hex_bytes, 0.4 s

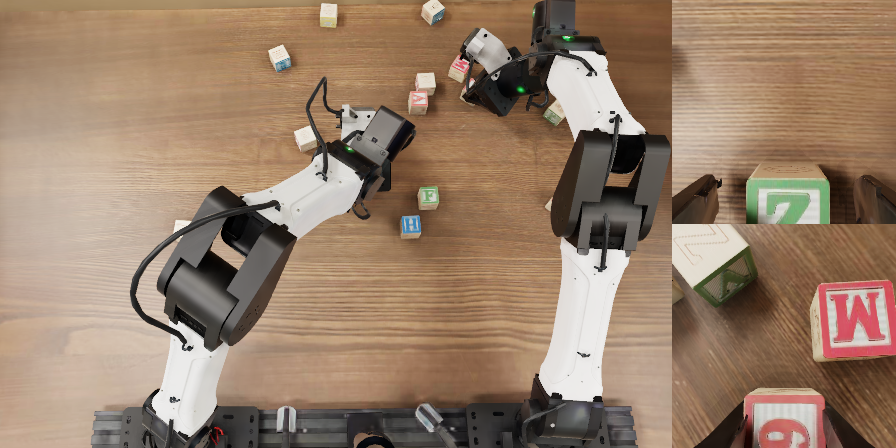R 232 873 541, -46 83 32, 59 2 81, 29. L 19 873 394, -2 87 49, 100 1 3, 59. Camera 895, -1 95 32, 100 1 0

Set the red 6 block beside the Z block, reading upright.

8F6849705800800800FFF8DE80B6BA7B08917CB56E
